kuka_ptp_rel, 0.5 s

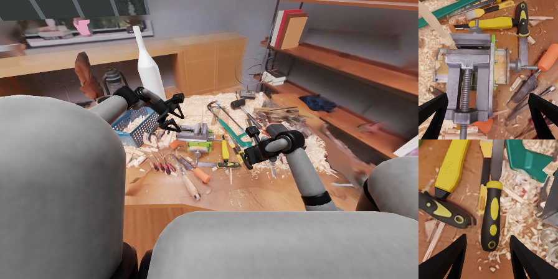R joints 9 21 -10 -137 36 89 19, 457 -122 82, 45 17 -88, 35 -94 0, 47. L joints -38 45 -29 -81 8 4 -81, 573 191 173, -2 -63 -77, -100 4 0, 89. Torso joints 629. Base. Camera 64 61 597, 69 0 -72, 0 -100 0

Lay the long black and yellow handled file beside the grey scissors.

R: GRIP(48.3)
SET_base({forward 26.0, left -2.2, turn_left 0.00})
